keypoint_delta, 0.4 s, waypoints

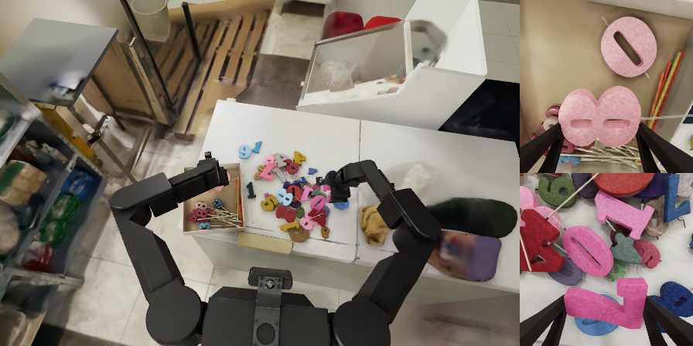R 297 1072 472, -24 97 -1, 0 1 100, 72. L -173 1058 497, -1 100 4, 98 0 22, 71. Camera 1140, 1 89 47, 100 -1 0

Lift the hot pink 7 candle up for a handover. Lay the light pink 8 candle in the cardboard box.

R500502499499499506499499494 L467556495495500490508499488
